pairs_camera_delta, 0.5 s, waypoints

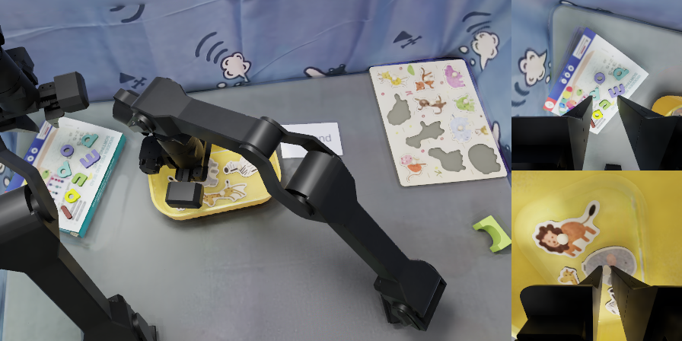R -104 3 821, 15 38 91, 10 -92 37, 7. L -362 -77 723, -2 37 93, 95 -28 13, 30. Camera 784, 1 -38 -93

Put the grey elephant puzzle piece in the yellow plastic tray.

R: position x=+1 y=-1 z=+1 rotation rx=-0.1 ry=+0.2 rz=+0.1 grip=+13 | L: position x=+0 y=+0 z=+0 grip=+1
